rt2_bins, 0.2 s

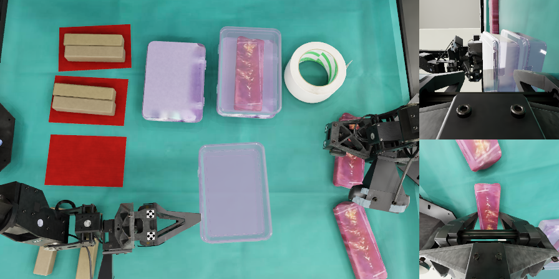R -13 -286 18, 0 -1 -100, 18 98 -1, 55. L -145 27 91, 6 -98 -19, -1 19 -98, 64. Camera -134 10 680, 21 -3 -98, 0 -100 3

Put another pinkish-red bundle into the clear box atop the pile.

0 128 128 128 128 128 128 99 126 120 131 128 128 128 1
